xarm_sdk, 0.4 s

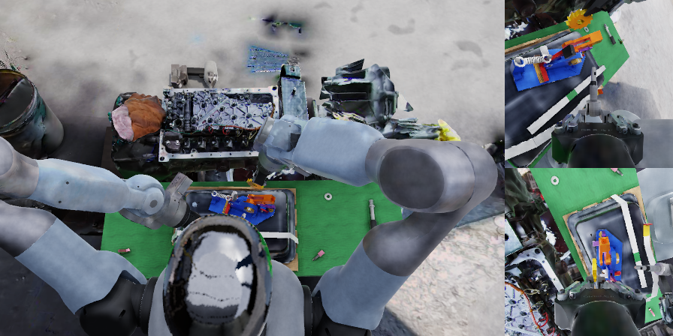R 355 -36 717, 5 22 -97, -95 30 2, 8. L 192 28 670, -15 -64 -75, -49 -61 62, 30. Camera -28 -38 1726, 38 1 -92, 6 -100 1
right.set_servo_cartesian([355.2, -35.6, 716.8, 178.9, 13.0, -107.8])
right.set_gripper_position(64)
left.set_servo_cartesian([191.5, 28.3, 670.4, 140.4, -12.9, -28.3])
left.set_gripper_position(245)

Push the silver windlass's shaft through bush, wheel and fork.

right.set_servo_cartesian([340.9, -8.3, 710.8, 180.1, 14.6, -105.0])
right.set_gripper_position(0)
left.set_servo_cartesian([193.0, 10.1, 656.5, 136.3, -4.4, -18.6])
left.set_gripper_position(0)
